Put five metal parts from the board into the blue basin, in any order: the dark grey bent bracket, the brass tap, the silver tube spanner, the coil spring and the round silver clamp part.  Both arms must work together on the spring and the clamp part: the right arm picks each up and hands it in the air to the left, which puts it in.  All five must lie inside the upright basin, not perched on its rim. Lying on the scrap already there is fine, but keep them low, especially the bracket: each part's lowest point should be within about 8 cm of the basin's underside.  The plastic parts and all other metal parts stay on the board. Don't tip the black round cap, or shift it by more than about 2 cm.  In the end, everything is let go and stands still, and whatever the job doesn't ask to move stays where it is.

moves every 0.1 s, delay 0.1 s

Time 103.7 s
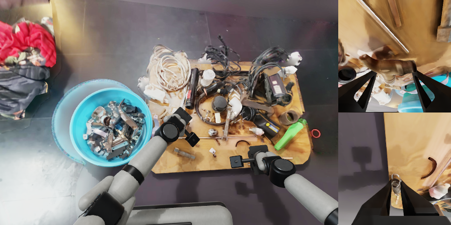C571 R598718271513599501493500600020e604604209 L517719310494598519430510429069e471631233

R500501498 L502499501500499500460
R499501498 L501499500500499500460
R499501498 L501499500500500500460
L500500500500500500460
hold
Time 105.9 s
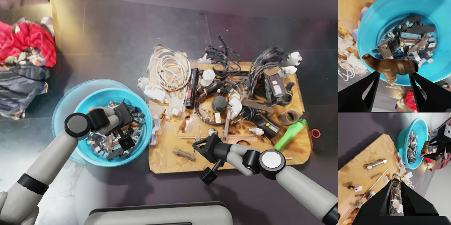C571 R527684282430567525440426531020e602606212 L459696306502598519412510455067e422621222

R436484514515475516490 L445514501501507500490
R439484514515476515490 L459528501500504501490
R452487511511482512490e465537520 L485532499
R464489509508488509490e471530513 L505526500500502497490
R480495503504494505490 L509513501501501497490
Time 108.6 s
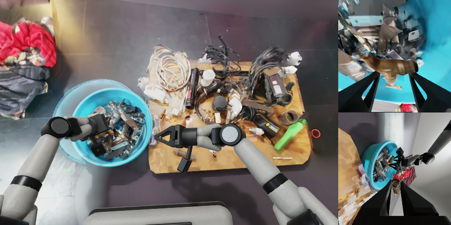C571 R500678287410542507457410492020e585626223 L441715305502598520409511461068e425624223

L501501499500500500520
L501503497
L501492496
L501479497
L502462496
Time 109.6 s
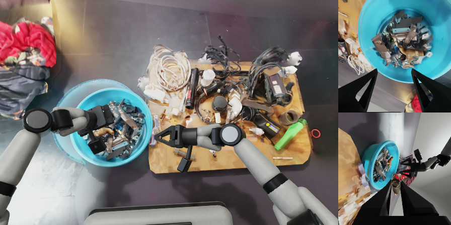C571 R500678287410542507457410492020e585626223 L460687302540589520414544475075e417618219

L558478478499512467489e509522497
L559477479499512467493e516527500
L558479481499511469490
L552483482499511472494
L537488487499508480494
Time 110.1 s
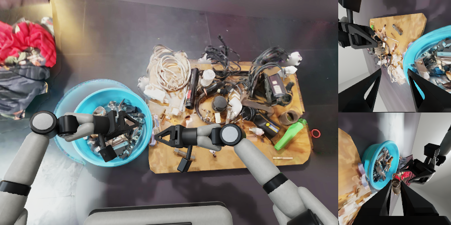C571 R500678287410542507457410492020e585626223 L485675295581558510443582490059e422625219

L528491491499505485500
L513496495499502493500
L504501497
L501502498
L500503498
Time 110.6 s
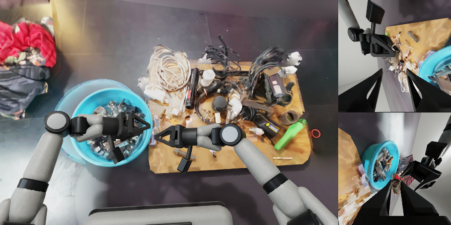C571 R500678287410542507457410492020e585626223 L493672293588546506454589493056e427630220

L500503498
L500503499
L500503499
L500502499
L500502498
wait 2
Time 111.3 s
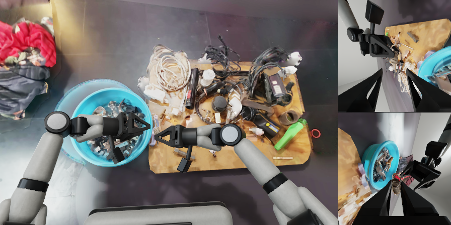C571 R500678287410542507457410492020e585626223 L493672293588547506454588492056e428631220

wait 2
L508505501
L516510502
L521513502
L522512503
L519510504
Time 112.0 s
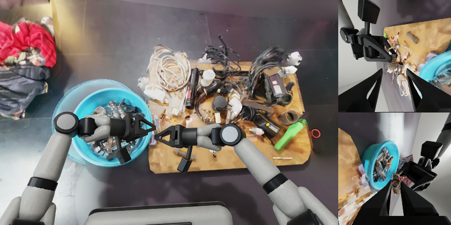C571 R500678287410542507457410492020e585626223 L500678294588548505452588492056e432632222

L518507504e510498508
L511503503501500498490e504494507
L502500503501500499490
L498497505502500500460
L499498504501500500460
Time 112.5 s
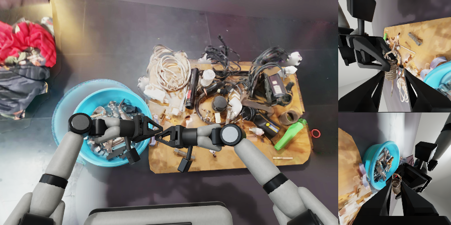C571 R500678287410543507457410492020e585625223 L503680294588546505454588492036e434633223

L500498503501499500465
L500498503501499500465
L500498503501499500465
L500499502
L500499502
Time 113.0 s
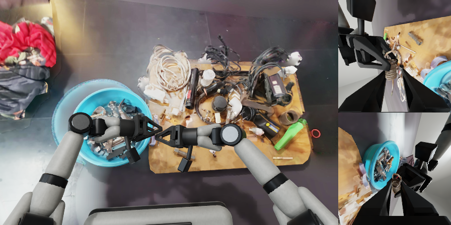C571 R501678288410543507457410492020e585625223 L504680294588546505454588492036e434632224

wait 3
R499500499500500500518
R499500499500500500518
R511495498500499500515
R524491498e511500490 L500499497
R542498502499502488500e519490489 L489496497
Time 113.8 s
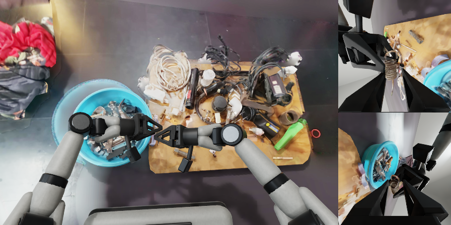C571 R506675288410544507456411492035e588622222 L504679295589546506455589492036e432630223

R553509506499504477500 L477495498e486489500
R558520505498504469506 L466503502495495513490e473479497
R560522512499505464506 L464507507492490524490
R560522514499505463507 L461513511492487530490
R559521516500505463500 L458516513492486532490
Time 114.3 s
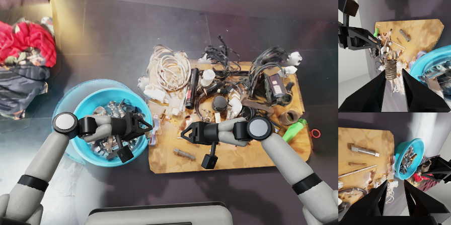C571 R530684292443582511418443496041e594614222 L491682296573568510435572477036e425623222

R561524516499506462505 L456518512491486532490
R559523514499506463500 L459516512492487531490
R546527514500505472500 L461516513492487531490
R533533513500502480500 L464517511491487531490
R520532508500501490500 L471520510492488527490
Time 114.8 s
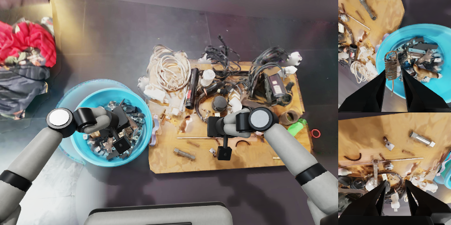C571 R557699300497599515400497504045e592609226 L468692301520598506417520448036e422614225

R508528503 L481523508493490523490
R501515500 L488533504496495513490
R501505500 L493540502499500503490e521521505
L497536501e517520502
L501531496
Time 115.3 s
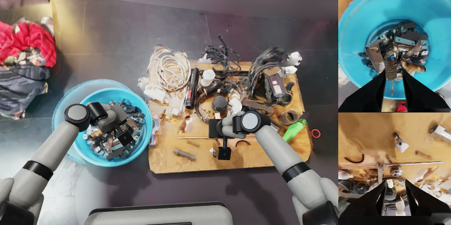C571 R559706300501599514400500504045e588614228 L460707304499600500421499439036e430618230

L507515498
L506504501
L501498503
L500498503
L499499502
